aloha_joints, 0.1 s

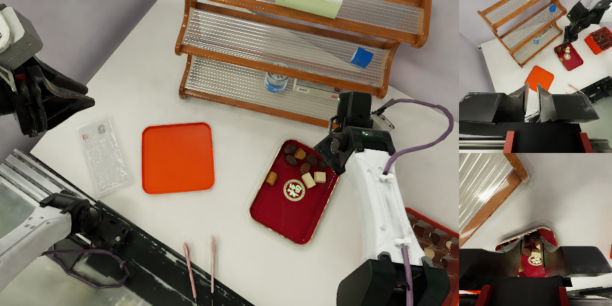R joints 26 132 108 -50 15 42, 454 -120 40, 36 -12 -93, -34 -94 -1, 33. L joints 15 54 88 -71 36 24, 207 283 372, 80 -36 -48, -40 -92 1, 20. Camera 150 -1 762, 24 14 -96, 53 -85 1
[0.265, 0.941, 1.535, -1.245, 0.632, 0.418, 0.23, 0.458, 2.308, 1.894, -0.869, 0.268, 0.733, 0.39]

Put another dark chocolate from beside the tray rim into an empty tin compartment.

[0.265, 0.941, 1.535, -1.245, 0.632, 0.418, 0.23, 0.458, 2.312, 1.856, -0.857, 0.273, 0.741, 0.39]
